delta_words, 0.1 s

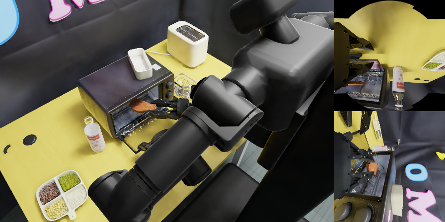R -65 805 707, -99 9 12, 11 -2 99, 40. L -97 886 537, -51 64 57, -43 -77 47, 46. Camera 927, 0 76 65, 100 0 0

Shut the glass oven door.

R left 50 down 4 away 7 cw 4 tipleft 1 close 40 L right 0 tipaway 0 close 1
